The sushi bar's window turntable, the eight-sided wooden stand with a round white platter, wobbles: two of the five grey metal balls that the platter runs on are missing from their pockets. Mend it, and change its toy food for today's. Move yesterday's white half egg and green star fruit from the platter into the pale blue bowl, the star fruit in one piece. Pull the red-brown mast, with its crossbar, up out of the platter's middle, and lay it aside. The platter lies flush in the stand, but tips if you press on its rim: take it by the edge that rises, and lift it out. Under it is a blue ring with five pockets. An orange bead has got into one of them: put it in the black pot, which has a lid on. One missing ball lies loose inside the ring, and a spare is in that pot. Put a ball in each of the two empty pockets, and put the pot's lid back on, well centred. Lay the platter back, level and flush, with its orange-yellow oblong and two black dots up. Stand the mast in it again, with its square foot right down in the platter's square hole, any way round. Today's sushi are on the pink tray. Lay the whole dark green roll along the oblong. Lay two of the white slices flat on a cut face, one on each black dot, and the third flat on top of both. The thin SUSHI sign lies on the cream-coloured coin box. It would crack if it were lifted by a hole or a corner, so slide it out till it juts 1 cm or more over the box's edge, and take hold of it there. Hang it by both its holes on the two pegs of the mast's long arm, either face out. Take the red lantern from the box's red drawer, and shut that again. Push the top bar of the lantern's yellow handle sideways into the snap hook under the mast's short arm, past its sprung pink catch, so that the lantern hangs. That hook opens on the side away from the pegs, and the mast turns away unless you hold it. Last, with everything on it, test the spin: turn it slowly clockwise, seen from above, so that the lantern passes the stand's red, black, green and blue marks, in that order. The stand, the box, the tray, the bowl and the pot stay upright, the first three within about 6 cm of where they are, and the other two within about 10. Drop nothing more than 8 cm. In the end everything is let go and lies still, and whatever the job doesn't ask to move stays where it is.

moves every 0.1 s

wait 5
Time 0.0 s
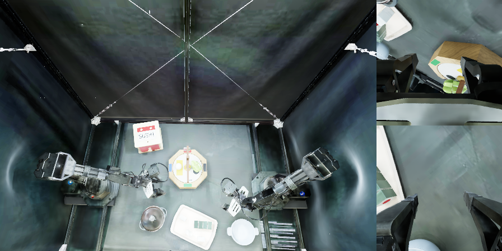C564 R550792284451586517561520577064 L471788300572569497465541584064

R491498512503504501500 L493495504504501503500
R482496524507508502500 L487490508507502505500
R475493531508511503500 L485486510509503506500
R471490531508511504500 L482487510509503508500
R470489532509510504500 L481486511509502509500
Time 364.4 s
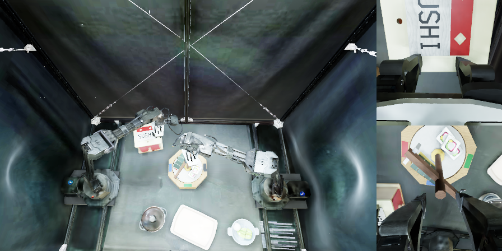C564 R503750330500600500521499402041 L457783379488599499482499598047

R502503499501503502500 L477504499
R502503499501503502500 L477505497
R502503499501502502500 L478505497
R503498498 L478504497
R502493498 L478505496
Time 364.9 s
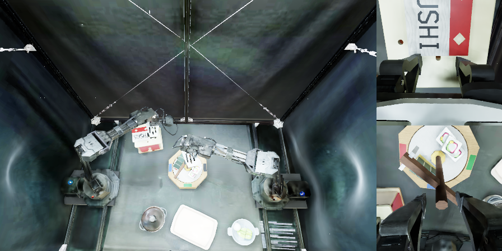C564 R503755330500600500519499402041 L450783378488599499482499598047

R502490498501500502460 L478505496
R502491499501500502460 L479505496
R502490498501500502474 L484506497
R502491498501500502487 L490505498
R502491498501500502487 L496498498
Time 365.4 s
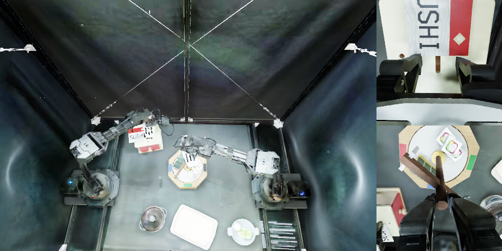C564 R503755330500600500519500402015 L445783377488599499482499598047

R501490498501500502487 L499492499
R502491498 L501488499
R502491499 L503487500500501500500
R501491498 L504488499
R501490498 L504489499
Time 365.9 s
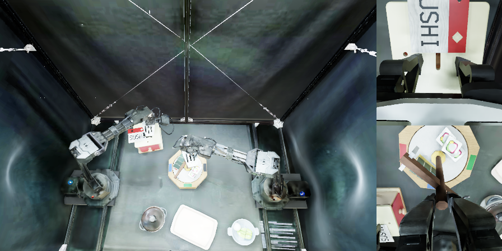C564 R503755330500600500519500402015 L445779377487599498481500598047

R502491498 L504492499
R502490498 L504493498
R502490498 L503494498
R501494498 L502497498
R501495499 L500500499500500500500
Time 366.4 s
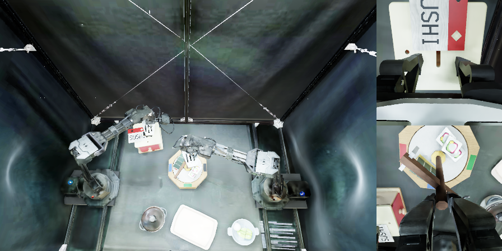C564 R503755330500600500519500402015 L446777377487599498482500598047

R501496499500500501490 L499501499
R501496499
R501496499
R500496499 L499502499
R501495499 L500502498
R501495499 L500502498
R501495499 L499502498
R501496499 L499502498
R501496499 L500502498
R501496499 L499502498
R501495499 L499502498
R501496499 L499502498
R501495499 L499502497
R501496500 L499502498
R501495499 L499502498
R500496499 L499502498
R501495499 L499501499
R501495500 L499502499
R501495499 L500502498
R501495499 L500502499
R501495499 L500502499
R501495499 L499502499
R501496499 L500502499
R501495499 L499501499
R501496499
R501496498
R501495499500504501490 L500497484495502499483
R502494498501508501490 L500492470491504498483
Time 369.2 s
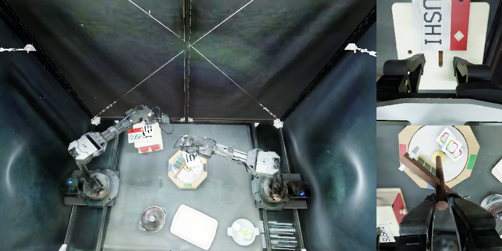C564 R503755330500600500516500401015 L446776375488599495483502598037

R502495497501510501490 L501489460489506497490
R502494497501508501490 L502492466491505497500
R502494498501508501490 L502492466490505497500
R502496498501509501490 L500491462488505497500
R501496498501510501490 L499489458487505496500
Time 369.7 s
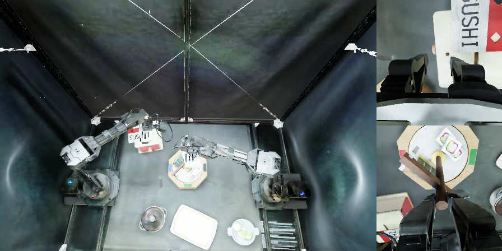C564 R503755330500600500500500400015 L446771359493598481490518598031

R502497497500507501490 L500492467490504497500
R501496498500503501490 L492493470488501496500
R501496498 L484492467484498496500
R501496498 L484494473485497496500
R501497498 L482496480485495497500
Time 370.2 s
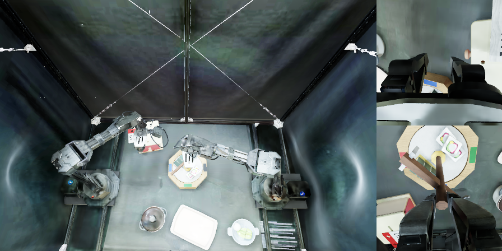C564 R503755330499600500496500400015 L442766346499593464493536593031

R501496498 L480498481485494497500
R501496498 L475498484484491497500
R501496498 L473499486484489497500
R501497498 L470501490483486497500
R501497497 L469501492483484497500
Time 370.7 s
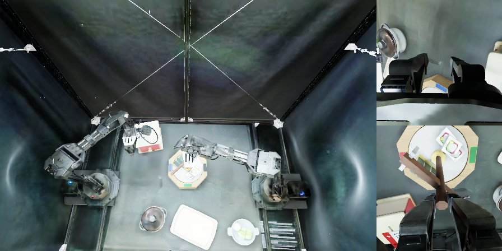C564 R503755330499600500496500400015 L431764340511583446482555581031

R501497498 L472502496483483496500
R500497498 L475504499483482495500
R500497499 L479506501482483495500
R501497498 L481508504481483495500
R500497498 L485510506480484494500
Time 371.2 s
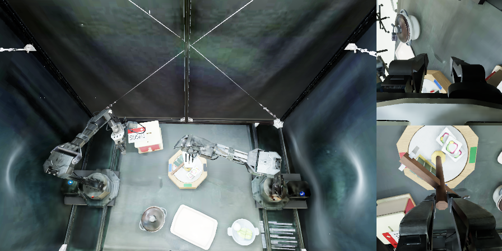C564 R503755330499600500496500400015 L420765342532568435467573560031

R500497499 L487511509480484493500
R500497498 L490511514481486492500
R500497498 L491512518482487491500
R500497498 L494513521481488489500
R500498499 L496514525481488489500
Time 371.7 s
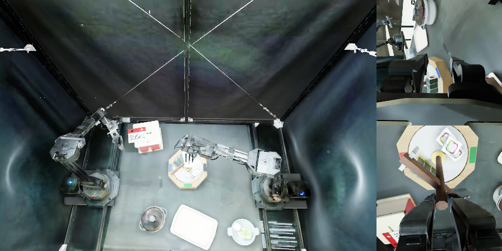C564 R503755330499600500496500400015 L416770349553545428467589532031

R500497499 L498516529481488487500
R500497499 L498519533483489485500
R500497498 L499520536485489484500
R500497498 L498519534487490484500
R501497499 L498515527490493487500
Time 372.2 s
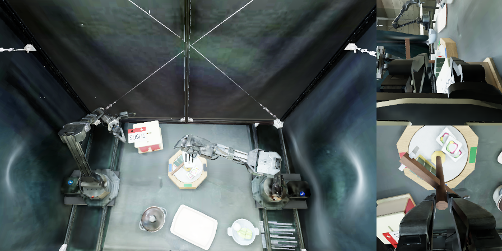C564 R503755330499600500496500400015 L415777363570518431482598508031

R500498499 L499513523493494489500
R500498499 L499511520496495490500
R500500500 L500500500500500500500
R500500500 L500500500500500500500
hold
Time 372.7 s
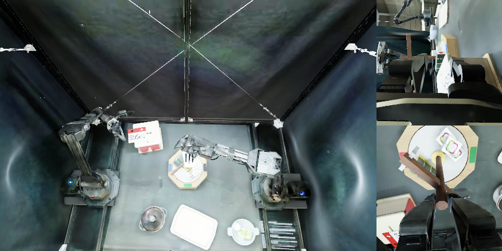C564 R503755330499600500496500400015 L415776364572518433482598508031

hold
L501502501
L502501501
hold
hold
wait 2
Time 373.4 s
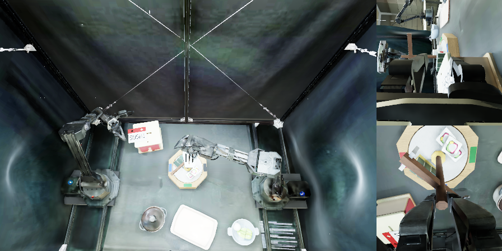C564 R504755330499600500496500400015 L415777364572517433483598507031

hold
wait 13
L499500500501494499500
L500501501501488499500
L499501500501485498500
L498500500501483498500
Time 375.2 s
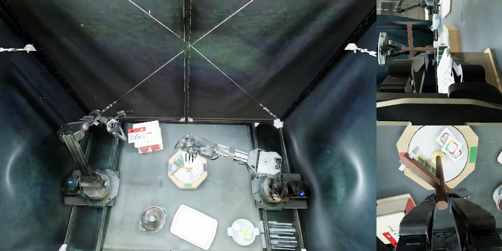C564 R504755330499600500496500400015 L415778365580515442485599505031

L498499499500483497500
L498499499500484497500
L498500500500484497500
L499501500500484497500
L499501500500484497500
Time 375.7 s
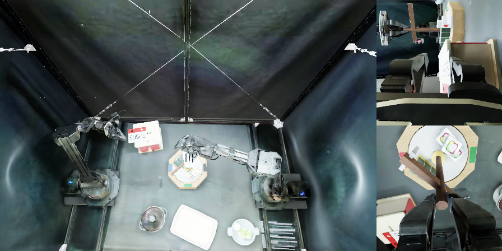C564 R504755330499600500496500400015 L415778366592511462489599502031

L498502500500484498500
L498502501500484498500
L498503502499484497500
L498504502499484497500
L498504502499484497500
